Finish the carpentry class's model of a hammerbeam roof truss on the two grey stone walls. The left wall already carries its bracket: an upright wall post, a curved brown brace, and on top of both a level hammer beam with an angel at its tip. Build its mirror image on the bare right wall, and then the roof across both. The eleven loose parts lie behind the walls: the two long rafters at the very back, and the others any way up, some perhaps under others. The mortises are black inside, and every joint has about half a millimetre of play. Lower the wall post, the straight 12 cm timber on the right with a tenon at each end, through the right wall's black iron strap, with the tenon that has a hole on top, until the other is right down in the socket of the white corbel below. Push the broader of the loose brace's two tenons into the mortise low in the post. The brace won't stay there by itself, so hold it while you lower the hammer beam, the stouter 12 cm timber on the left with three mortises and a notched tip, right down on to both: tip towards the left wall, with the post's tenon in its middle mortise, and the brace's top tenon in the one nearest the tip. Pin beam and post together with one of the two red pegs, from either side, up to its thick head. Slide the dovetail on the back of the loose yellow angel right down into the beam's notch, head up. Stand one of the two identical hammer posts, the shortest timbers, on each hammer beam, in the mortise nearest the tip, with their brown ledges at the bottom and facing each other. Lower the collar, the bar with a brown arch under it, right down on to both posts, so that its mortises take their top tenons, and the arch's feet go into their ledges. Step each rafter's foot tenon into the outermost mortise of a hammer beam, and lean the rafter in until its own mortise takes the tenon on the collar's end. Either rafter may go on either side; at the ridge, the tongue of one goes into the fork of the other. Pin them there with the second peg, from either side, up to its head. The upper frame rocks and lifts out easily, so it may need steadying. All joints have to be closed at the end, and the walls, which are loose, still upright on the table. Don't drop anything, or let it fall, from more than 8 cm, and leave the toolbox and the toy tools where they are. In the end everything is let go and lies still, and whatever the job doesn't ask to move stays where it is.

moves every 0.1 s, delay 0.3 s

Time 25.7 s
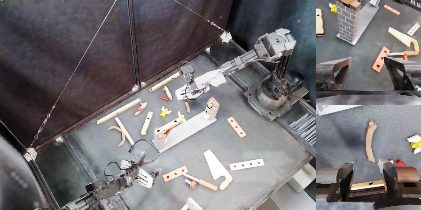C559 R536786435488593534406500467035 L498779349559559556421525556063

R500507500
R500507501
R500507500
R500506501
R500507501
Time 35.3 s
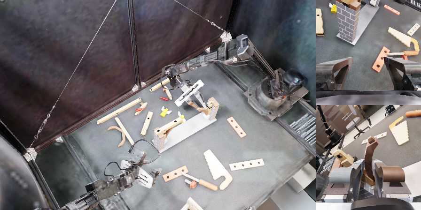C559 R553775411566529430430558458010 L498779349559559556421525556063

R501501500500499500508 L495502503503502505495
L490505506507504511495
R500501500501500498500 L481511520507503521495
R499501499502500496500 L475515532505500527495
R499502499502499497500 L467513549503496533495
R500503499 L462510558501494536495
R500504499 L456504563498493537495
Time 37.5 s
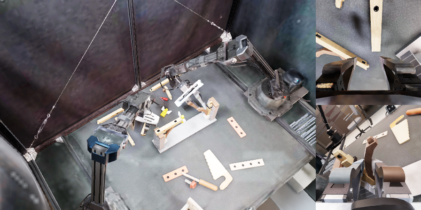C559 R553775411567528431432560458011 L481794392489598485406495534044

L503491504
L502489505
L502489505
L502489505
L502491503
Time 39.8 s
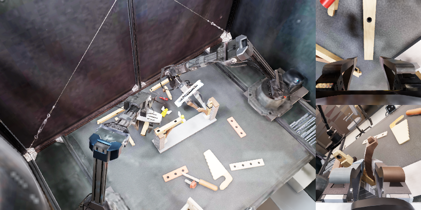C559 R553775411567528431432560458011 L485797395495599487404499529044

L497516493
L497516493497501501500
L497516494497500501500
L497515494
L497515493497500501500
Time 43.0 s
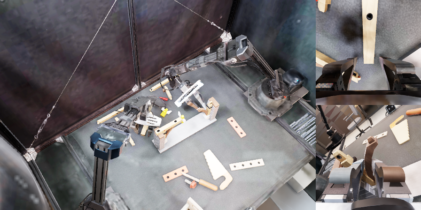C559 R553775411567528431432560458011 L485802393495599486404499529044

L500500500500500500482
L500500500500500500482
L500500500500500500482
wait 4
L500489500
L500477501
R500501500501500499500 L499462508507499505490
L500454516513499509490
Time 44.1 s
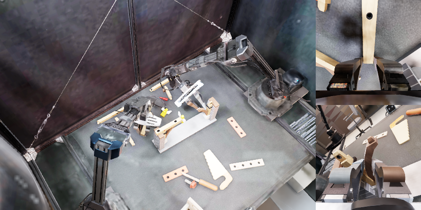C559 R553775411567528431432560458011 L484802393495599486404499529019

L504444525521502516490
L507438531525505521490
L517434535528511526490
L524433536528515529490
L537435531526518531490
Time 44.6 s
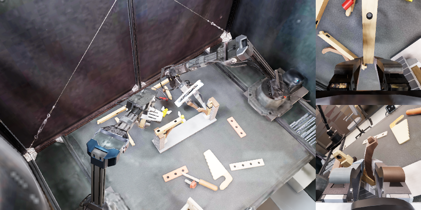C559 R553775411567528431432561459011 L484785397481598501406481527019

L546442526524519532490
L556454516520518533490
L563460509518518532490
L569470498516517531490
L570476493516515529490
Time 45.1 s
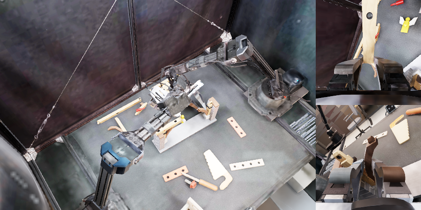C559 R553775411567528431432561459011 L497759409448573544434433533019

L568484487517511527490
L565490484518508525490
L554498486520505521490
L543504490522503517490
L525512498519500512490
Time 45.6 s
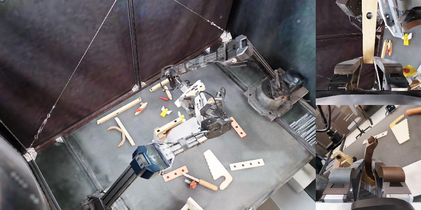C559 R553775411567528431433561459011 L526749406438534570479406527019

L512517504515499508490
L503519506510499504490
L500519505507499501490
L498509504505499500490
L498503503504499499490
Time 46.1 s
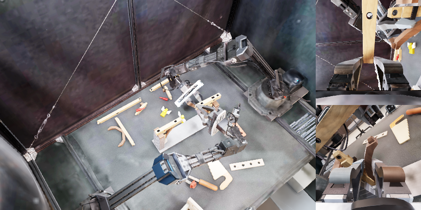C559 R553775411567528431433561459011 L540755403436503577503400506019

L498499503503499499490
L498499503503499499490
L498500503503499499490
L498500503503499499490
L498499503
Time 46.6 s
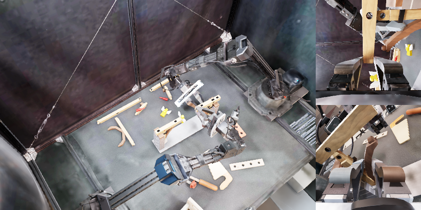C559 R553775411567528431433561459011 L540759404436500577504400503019

L498498503
L498499502
L499498501
hold
L501499499
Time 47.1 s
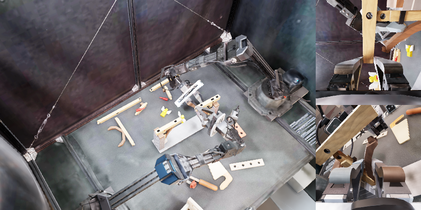C559 R553775411567528431433561459011 L540759404436499577504400502019

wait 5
L500501499
L499501500501500499490
L499503500
L499504500
L499506500
L499507500
L500507500
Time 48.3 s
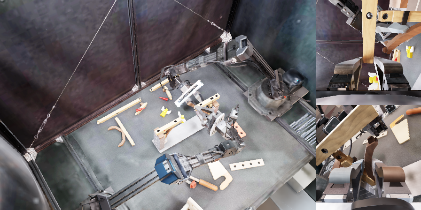C559 R553775411567528431433561459011 L540759405436498576502400500019

L500508500
L500510500
L499509500
L500509499
L500510499
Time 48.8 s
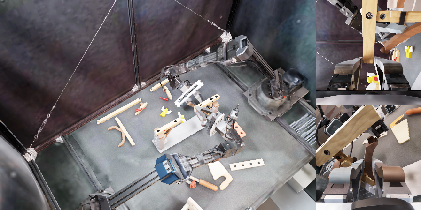C559 R553775411567528431433561459011 L540760405436498576502400499019

L500511500
L499511500
L500514500498501501490
L500514500498501500490
L500515500
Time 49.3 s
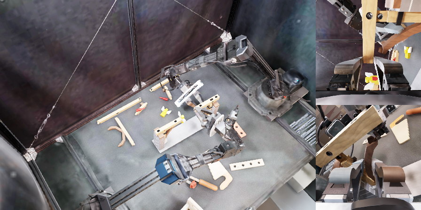C559 R553775411567528431433561459011 L539761405435498576501400498019

L500514500
L499513499
L499512499
L499512499
L500513499
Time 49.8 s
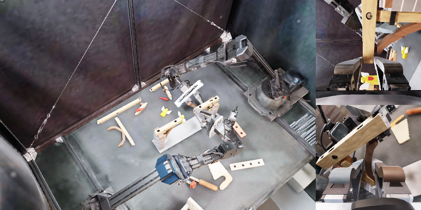C559 R553775411567528431433561459011 L539764405436499577500400498019

L500511499
L500510499
L500509499
L500509499
L500509499
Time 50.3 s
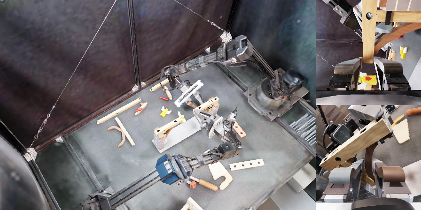C559 R553775411567528431433561459011 L539765405436498577500400498019

L500509499
L500500500500500500490
L500500500
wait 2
R499500500500501500514 L500501499500500500514
R500500500500500500507 L501502500499500500514
L501502500499500500511
L500498500
L500496500
L501496500
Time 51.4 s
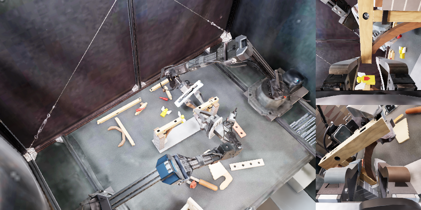C559 R552776411567528431432561459019 L539767405436499577500400498030

L500496500
L500497500
L500496500
R498498502 L502496498
R496497504 L504497496
R495497504 L505497495
R495498506 L506499494
R494499506 L505501493
R494499506 L505504494
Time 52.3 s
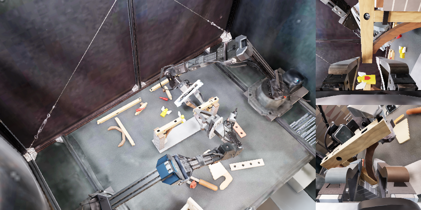C559 R552775411568528432433561458018 L540766404436499577500400498031

R494499506 L505504494
R494498507 L505504494
R495498506 L504505494
R494499507 L505504494
R494498507 L506505494
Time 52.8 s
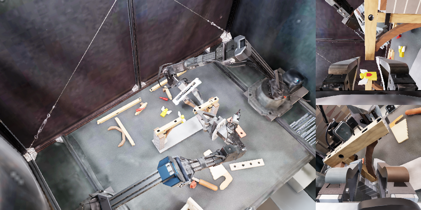C559 R550774413568528432433561458018 L542765402436499577499400498031

R494498506 L504504495
R496499504 L503504497
R498500502 L501504499
L500504499
L499503500
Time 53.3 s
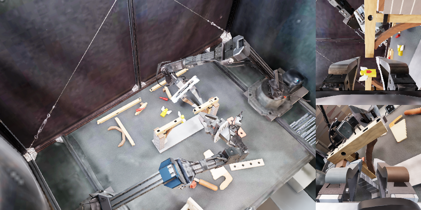C559 R548773415568528432433561458018 L544765399436499577499400498031

R498500501 L499504500
L500504500
L500502500
hold
hold
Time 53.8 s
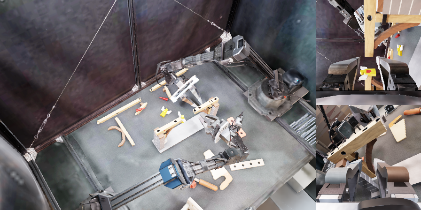C559 R548773416567528432433561459018 L545765399436499577499400498031

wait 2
R497496505501500501500 L502498495500500501500
R495491510502500502500 L504494491500499502500
R501481513507499507500 L496482488499496506500
R509474514511499511500 L487470488498494509500
R516462518519498521500 L471456491496490512500
R521458522525496528500 L458441495496486512500
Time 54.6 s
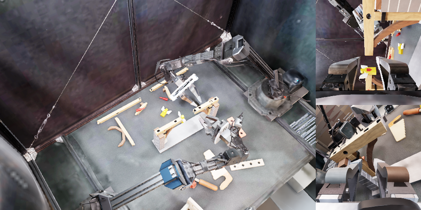C559 R547772418567530432432561460018 L544765397435497576503400499031

R517457531529496534500 L444439501496483509500
R512459538531496536500 L436442506496481507500
R503460543531496536500 L429449510495480503500
R496461546530497535500 L426454511495480500500
R493462545527497531500 L423465511496480496500
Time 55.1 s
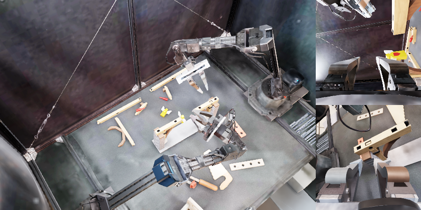C559 R552757427552570451415545474018 L531747393425489565520402507031

R492463542525498527500 L422472512496481493500
R496469538522498521500 L420482513498481489500
R499474534520498517500 L419489512500482486500
R500484523513498511500 L419502511502482481500
R501493512507498505500 L420511509504482477500
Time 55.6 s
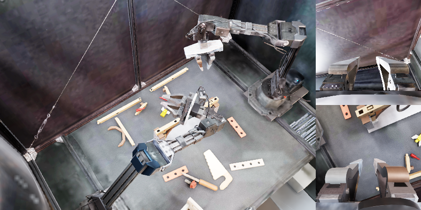C559 R551741445513598487402511483018 L501731398409495542514403519031

R501499505503498501500 L424524506508481473500
R500500503 L427533503511480470500
R500500503 L439541500515477467500
R500500503 L450547498517476465500
L466548496518474465500
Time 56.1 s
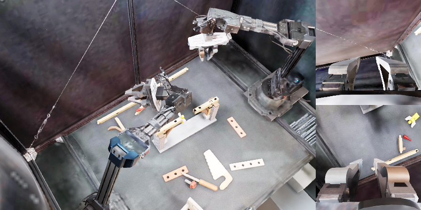C559 R551735451502600500401502483018 L468735403404524516478403511031

L478548496519473466500
L491544497519471468500
L499542498518470468500
L507537500517469470500
L512534503517467470500
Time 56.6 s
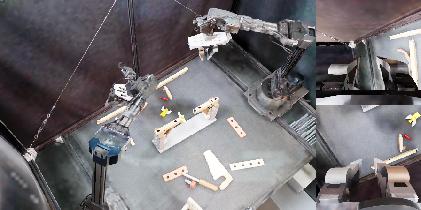C559 R551735452502600501402502482018 L451755403426567495438429468031

L518528507516466471500
L521525509515465472500
L525519513513464472500
L527516517511463472500
L528512520509463473500
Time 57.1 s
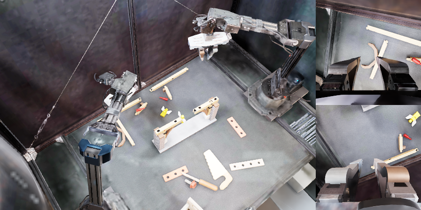C559 R551735452502600502402502482018 L456770405466593490445471422031

L528511523508463473500
L528512524505466475500
L527512524503468477500
L525516522500474480500
L525518521500478483500
